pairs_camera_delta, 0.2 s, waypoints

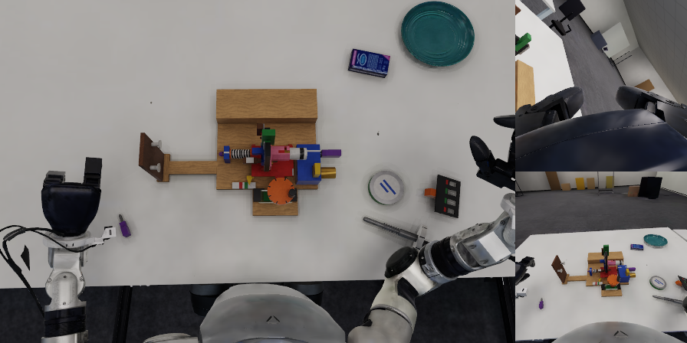R 303 -53 491, -80 -57 15, 30 -62 -72, 32, tips -20 60 120, -21 106 119, -53 46 56. L -311 6 695, -16 -51 84, 46 -80 -39, 30, tips 8 64 124, 13 110 122, 51 52 62. Camera 832, 0 -22 -98

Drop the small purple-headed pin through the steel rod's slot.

R: position x=+0 y=+0 z=+0 rotation rx=-0.1 ry=-0.1 rz=+0.0 grip=+7 thumb thumb_x=+0 thumb_y=+0 thumb_z=+0 index index_x=+0 index_y=+0 index_z=+0 | L: position x=+9 y=+45 z=+38 rotation rx=-6.1 ry=-14.5 rz=+11.2 grip=-2 thumb thumb_x=+0 thumb_y=+0 thumb_z=+0 index index_x=+0 index_y=-1 index_z=+0
